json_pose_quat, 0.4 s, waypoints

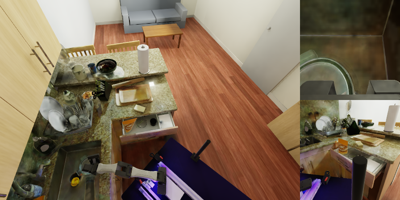R 615 -96 26, 37 -65 -66, -92 -37 -14, 14. Camera 81 210 1426, 6 -62 -78, -100 -9 0
{"arm": {"position": [0.615, -0.096, 0.026], "rotation": [0.173, 0.739, -0.534, 0.373], "gripper": 0.014}}

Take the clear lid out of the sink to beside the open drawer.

{"arm": {"position": [0.625, -0.098, 0.055], "rotation": [0.164, 0.725, -0.539, 0.395], "gripper": 0.000}}
